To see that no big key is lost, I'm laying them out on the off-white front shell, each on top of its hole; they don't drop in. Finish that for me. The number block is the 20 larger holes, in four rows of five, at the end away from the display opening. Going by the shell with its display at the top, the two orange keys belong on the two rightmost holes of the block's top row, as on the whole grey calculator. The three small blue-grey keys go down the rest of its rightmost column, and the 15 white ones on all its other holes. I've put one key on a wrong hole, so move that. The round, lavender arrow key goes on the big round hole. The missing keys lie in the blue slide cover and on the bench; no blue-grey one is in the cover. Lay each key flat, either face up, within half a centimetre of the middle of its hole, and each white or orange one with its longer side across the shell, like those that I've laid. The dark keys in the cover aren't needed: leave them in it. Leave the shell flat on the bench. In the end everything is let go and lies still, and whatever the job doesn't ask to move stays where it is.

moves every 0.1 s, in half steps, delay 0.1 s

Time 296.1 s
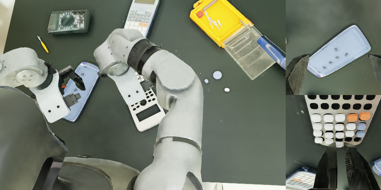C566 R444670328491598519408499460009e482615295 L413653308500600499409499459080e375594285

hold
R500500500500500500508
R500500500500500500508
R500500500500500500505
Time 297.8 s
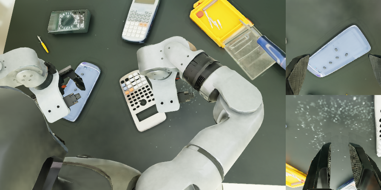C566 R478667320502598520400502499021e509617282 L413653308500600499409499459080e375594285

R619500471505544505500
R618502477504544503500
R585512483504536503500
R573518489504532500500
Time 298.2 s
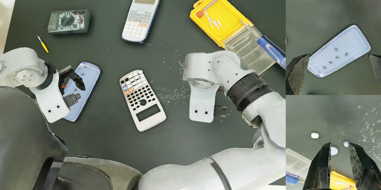C566 R499669314506598519403501525021e520615271 L413653308500600499409499459080e375594285

R540522497504518500500
R524522501504510500500
R512518502
R508514501
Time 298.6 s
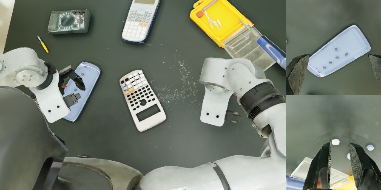C566 R503672314506598520405499532021e522615267 L413653308500600499409499459080e375594285

R508508499
R508506497
R507504495
R508504497
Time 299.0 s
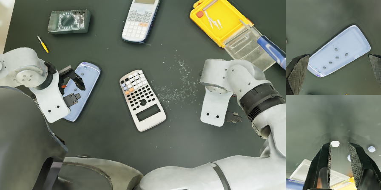C566 R503673314506598521405499532021e522615267 L413653308500600499409499459080e375594285

R508504497
R508502497
R504500498
R504500500
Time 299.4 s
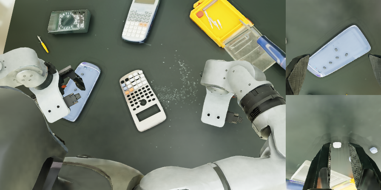C566 R504673314506598521406499533021e522616267 L413653308500600499409499459080e375594285

hold
hold
R502500500498500498485
R502500500498500500485
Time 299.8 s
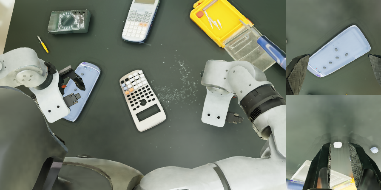C566 R504673314507598521406499533017e522615267 L413653308500600499409499459080e375594285

R500500498500500500494
hold
hold
hold
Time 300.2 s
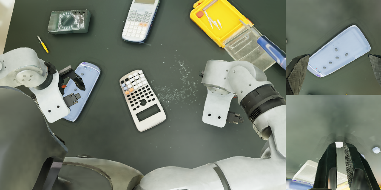C566 R504673313507598520406500533009e522615267 L413653308500600499409499459080e375594285

R498492500
R498482500
R480472504500492500500
R465466510500484502500
R433470514500474502500
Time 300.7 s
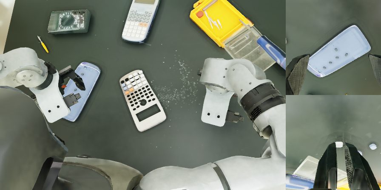C566 R502669314507597521405500530009e521615269 L413653308500600499409499459080e375594285

R409480513498468502500
R387486516498462500500
R383490518498460498500
R371494520498458498500
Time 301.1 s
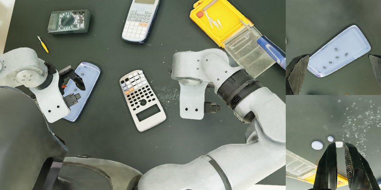C566 R483666318500597523400499507009e514617278 L413653308500600499409499459080e375594285

R372498522498458498500
R372504522498458498500
R384508522498460496500
R390512522500462496500e405478550
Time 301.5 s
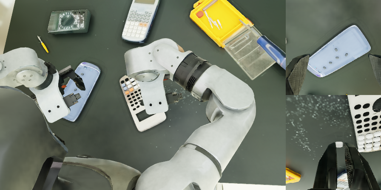C566 R458666322494598521402498480009e499618289 L413653308500600499409499459080e375594285

R406514524499466494500e406474538
R432520519499472494500
R443524511500476498500
R479520513502488498500
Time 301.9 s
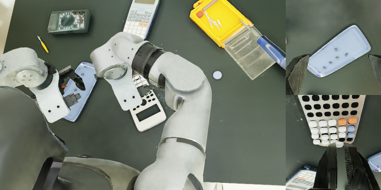C566 R443668324490598519407498462009e485615295 L413653308500600499409499459080e375594285

R491516509502494498500
R499506506
R499500504
R496496502
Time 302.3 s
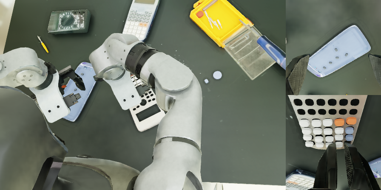C566 R442671325490598518408498461009e481615295 L413653308500600499409499459080e375594285

R496496502
R496496502
R496496502
R498496502
hold
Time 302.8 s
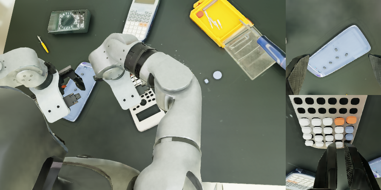C566 R442670325491598519408499460009e481615295 L413653308500600499409499459080e375594285

hold
hold
hold
R500500500500500500508
R498500500500500500508
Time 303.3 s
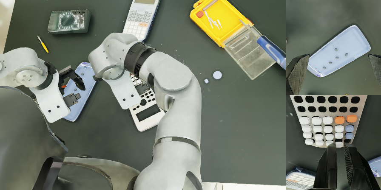C566 R442670325491598519408499460010e481615295 L413653308500600499409499459080e375594285

R500500500500500500505
hold
hold
hold
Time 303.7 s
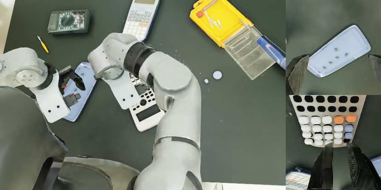C566 R442670326491598519408499460016e482615295 L413653308500600499409499459080e375594285

R500494500
R500486500
R524478497500522500505
R547474492500546502505
R587480487498576502500
R607482483499592504500
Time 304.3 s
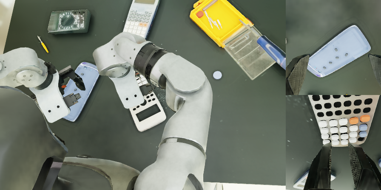C566 R449668326497598521403502477020e488617293 L413653308500600499409499459080e375594285

R629486482500608504500
R635488481502614504500
R633496484502612504500e580498448
R631502486504608503500e567486453
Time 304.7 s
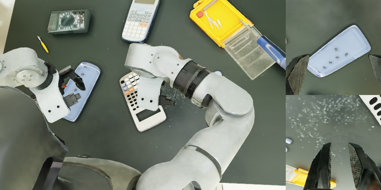C566 R477667322513598518412503548020e505622284 L413653308500600499409499459080e375594285

R599516486502592504500
R573530485501576506500
R540526497502546504500
R525520503504524500500
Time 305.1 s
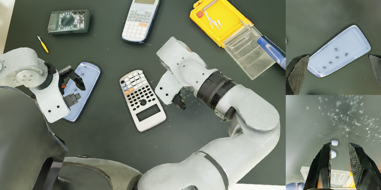C566 R492671320518598510443502582020e512621279 L413653308500600499409499459080e375594285

R509516505502508500500e503484506
R504514501e505480507
R503510496
R501510492
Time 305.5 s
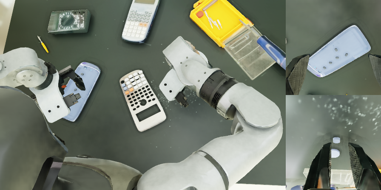C566 R493673321519598511445501584020e512620279 L413653308500600499409499459080e375594285

R501504496
hold
hold
hold
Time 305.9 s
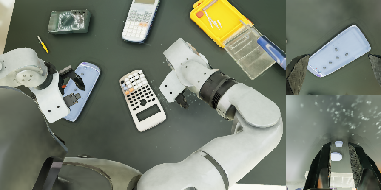C566 R493673320519598511446501584020e512620279 L413653308500600499409499459080e375594285

hold
hold
R500500500500500500486
R500500500500500500486
R500500500500500500494
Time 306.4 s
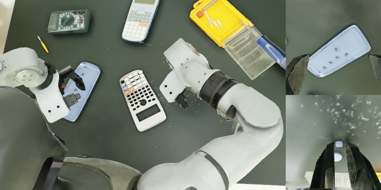C566 R493673320519598511446501584008e512620279 L413653308500600499409499459080e375594285

hold
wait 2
R500492500
R500482500
R482472502500482500500
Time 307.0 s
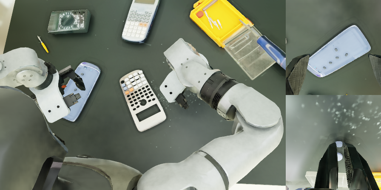C566 R493673320519598510446502584008e512619280 L413653308500600499409499459080e375594285

R463464507502464500500
R427468509502438500500e486464530
R404476508500426500500e473464542
R380488507498412500500
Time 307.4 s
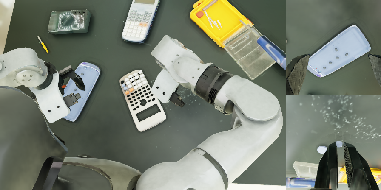C566 R485666322516597517428500569008e510616282 L413653308500600499409499459080e375594285

R369500500494406499500
R372502506498404498500
R374504510500406498500
R384510510500410496500
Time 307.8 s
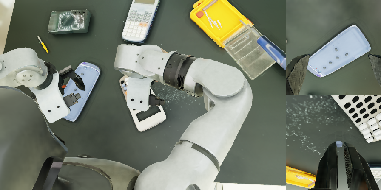C566 R460665323503598521402499518008e499612291 L413653308500600499409499459080e375594285

R389512512500414496500
R419518510500430496500
R449524510500444496500
R477522507500468496500
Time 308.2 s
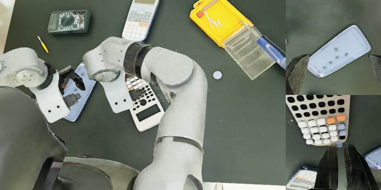C566 R440667323491598520405498468008e483610296 L413653308500600499409499459080e375594285

R499518510501488496500
R505508507
R502504504
hold
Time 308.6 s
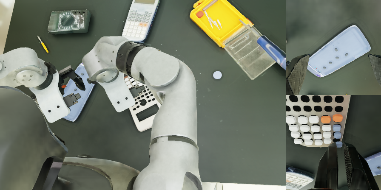C566 R438670324490598519409498459008e479610296 L413653308500600499409499459080e375594285

hold
R500498504
R500500504
hold
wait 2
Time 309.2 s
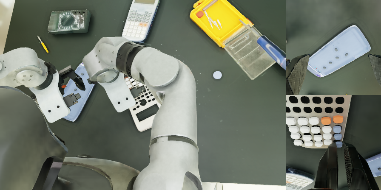C566 R438671324490598519409499459008e479610296 L413653308500600499409499459080e375594285

hold
hold
hold
R500498500500500498508
R500498500500500500508
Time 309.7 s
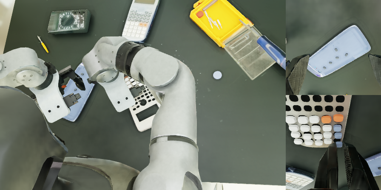C566 R438670324490598519409499459009e479610296 L413653308500600499409499459080e375594285

R502500500500500500505
hold
hold
hold
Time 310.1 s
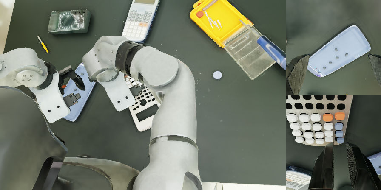C566 R438670325491598520409499459015e479610297 L413653308500600499409499459080e375594285

R500494498
R500486500
R522480497496500499517
R542476497494500499517
R580480498490502497509
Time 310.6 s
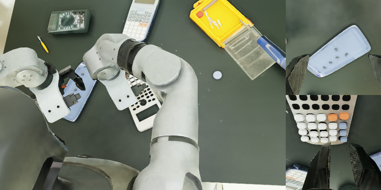C566 R443668325493598519408500461030e483608296 L413653308500600499409499459080e375594285

R598484492488500498500
R624490493485502496500
R635498487483500496500
R638504489483498496500
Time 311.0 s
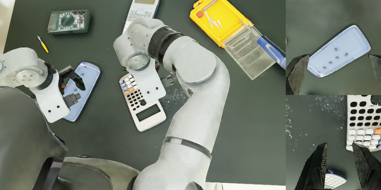C566 R464666325495599511407500464031e495605294 L413653308500600499409499459080e375594285

R644506490483498494500
R642510494485500492500
R638514495487502492500
R611520498489502493500
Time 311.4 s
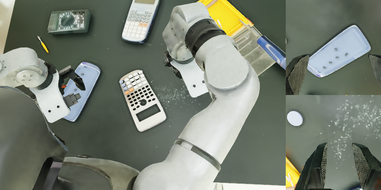C566 R487667323496600502407497463031e503603291 L413653308500600499409499459080e375594285

R593526499491502491500
R558528499495502493500
R531526502
R514520500
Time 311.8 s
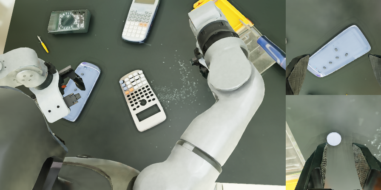C566 R498671323498600498407498464031e505604290 L413653308500600499409499459080e375594285

R508514501
R508506501
R508502501
R510502501
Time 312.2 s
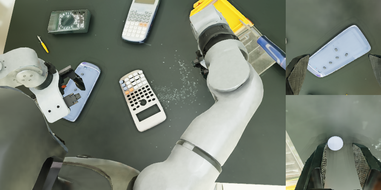C566 R498673323498600498407497464031e504605290 L413653308500600499409499459080e375594285

R510502501
R510502501
R508502499
R506502499
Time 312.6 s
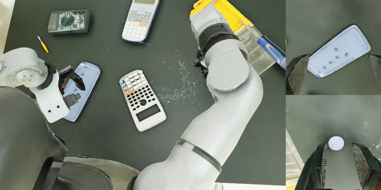C566 R498673323498600499407498464031e504605290 L413653308500600499409499459080e375594285

R504502500
hold
hold
R502500498498500498482
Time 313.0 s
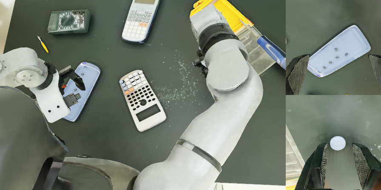C566 R499673323499600499407498464031e504605290 L413653308500600499409499459080e375594285

R502500498498500498482
R498500496498500500490
R496500497498500502495
R496500497498500502495
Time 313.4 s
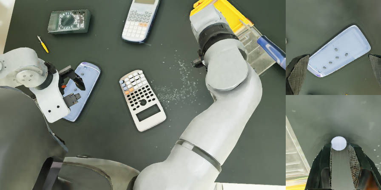C566 R500673324500600499407500465019e504605290 L413653308500600499409499459080e375594285

R498500498500500502495
R498492498500500502505
R500482500
R479470497
R457460495
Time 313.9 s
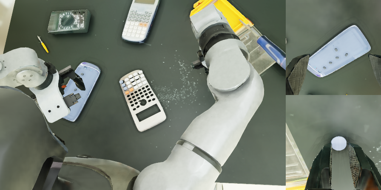C566 R499672322501600498406500465019e505604290 L413653308500600499409499459080e375594285

R415464480
R382470472
R350478464501500508500e479500513
R344484461501500506500e464498521
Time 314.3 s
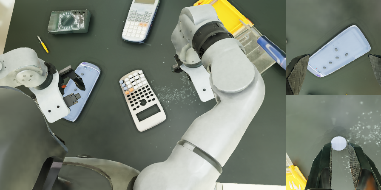C566 R486668319502600498407501464019e504604291 L413653308500600499409499459080e375594285

R352496458
R364504456498506502500
R389510467498506502500
R417514480500508502500
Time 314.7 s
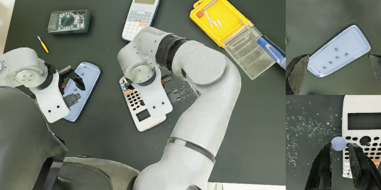C566 R458668310500600497407499462019e495606294 L413653308500600499409499459080e375594285

R457514493502506500500
R480512498
R497506504
R497500506
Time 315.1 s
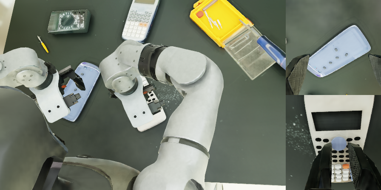C566 R453671309501600497407500463019e490608296 L413653308500600499409499459080e375594285

R497498504
R497498504
R495496505
R497496504
R496496502
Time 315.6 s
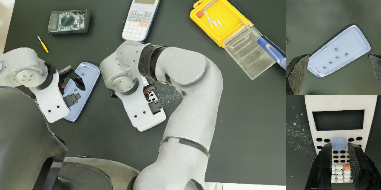C566 R453671309501600498407500464019e490608296 L413653308500600499409499459080e375594285

R496496502
hold
hold
hold
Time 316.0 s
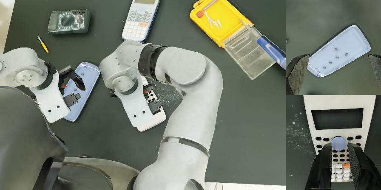C566 R452671309500600498407500464019e490608296 L413653308500600499409499459080e375594285

hold
R500502500
R502504500
R502504500
R502504500
R502504500
R502504498
R502504498
hold
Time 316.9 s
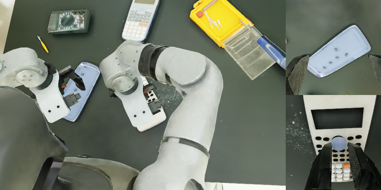C566 R452671309500600498407500464019e490608296 L413653308500600499409499459080e375594285

hold
hold
R500500500500500500514
R500500500500500500508
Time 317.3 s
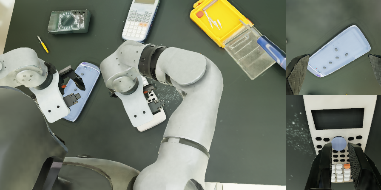C566 R453671309501600498407500464023e490609296 L413653308500600499409499459080e375594285

hold
hold
hold
hold
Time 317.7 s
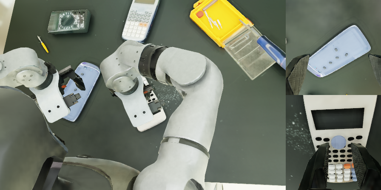C566 R453671309501600498407500464027e491608295 L413653308500600499409499459080e375594285

hold
R500494500
R500486500
R516464496500500500540
R529444490500500502540
R568436479498500502539
R595438468498498502520
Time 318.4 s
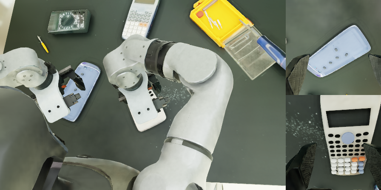C566 R460664309501600499406501467072e498603292 L413653308500600499409499459080e375594285

R616446459498496502508
R611454454499490504500
R596468462496490502500
R583478470498492500500e549496443
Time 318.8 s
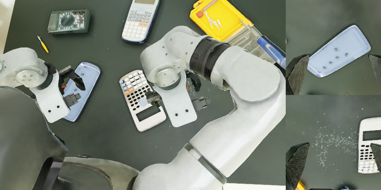C566 R479656304501600499405500468080e512597284 L413653308500600499409499459080e375594285

R542490483498492502500e524506469
R518492496
R499494504
hold
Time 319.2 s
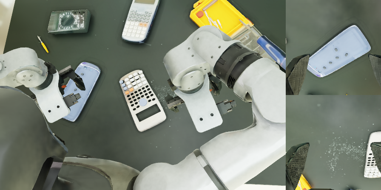C566 R487654301500600498406499465080e518597278 L413653308500600499409499459080e375594285

hold
hold
hold
hold
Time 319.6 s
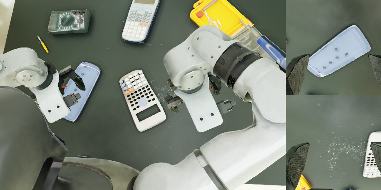C566 R487654301500600498407499464080e518597278 L413653308500600499409499459080e375594285

hold
hold
hold
hold
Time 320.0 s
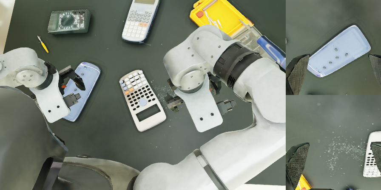C566 R487654301500600498407499464080e518597278 L413653308500600499409499459080e375594285

hold
hold
hold
hold
